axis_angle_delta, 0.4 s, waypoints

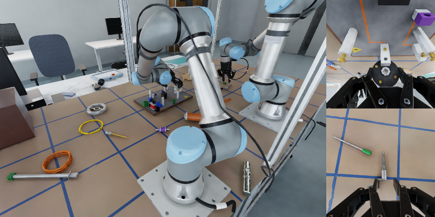R 377 -479 80, -7 -27 -96, -99 -9 10, 45. L 569 -142 83, 3 -71 -70, 100 3 1, 70. Camera -235 641 579, 66 -52 -54, -63 -78 -1

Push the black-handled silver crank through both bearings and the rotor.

right position: 0.0 0.0 0.0; gripper: 4.4
left position: 0.0 0.0 -0.9; rotation: 0.43 -0.90 0.00 0.1; gripper: 3.0
